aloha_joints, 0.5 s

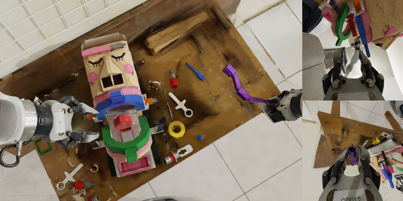R joints -57 -11 13 -98 159 9 -27, 341 -345 134, 28 32 -91, -56 82 11, 24. L joints 20 -41 9 -97 -118 41 -5, 368 75 305, -5 -70 -72, 93 -29 22, 36. Camera 175 1 1114, 25 -6 -97, -25 -97 0
[0.347, -0.709, 0.162, -1.698, -2.063, 0.710, -0.079, 0.29, -0.994, -0.186, 0.230, -1.704, 2.773, 0.158, -0.474, 0.19]

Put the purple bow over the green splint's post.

[0.128, -0.950, 0.130, -1.849, -2.307, 0.753, 0.428, 0.30, -0.979, -0.033, 0.259, -1.863, 2.804, 0.469, -0.331, 0.07]
